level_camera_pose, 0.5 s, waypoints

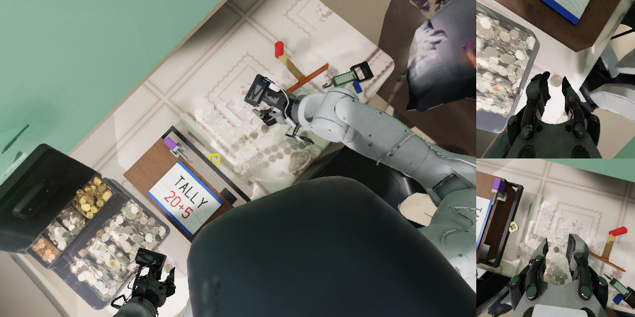R 57 863 283, -63 71 32, 45 0 89, 36. L -196 952 -162, 19 88 44, 97 -9 -24, 21. Camera 1054, 0 99 16, 100 0 0
R514716321437571532545500589036 L451738210519588544597491476021

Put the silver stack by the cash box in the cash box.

L437727218525587542595485474000
